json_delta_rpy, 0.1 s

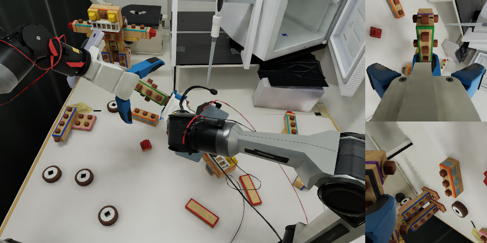R 384 -24 189, 82 2 -58, -51 48 -71, 29. L 361 40 251, 38 -60 -70, 52 -48 70, 47. Camera -136 -16 705, 66 -5 -75, -3 -100 5

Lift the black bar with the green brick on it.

{"right": {"position": {"x": 0.2, "y": -0.3, "z": 0.4}, "grip": 0.00}, "left": {"position": {"x": 0.9, "y": -1.0, "z": -1.3}}}
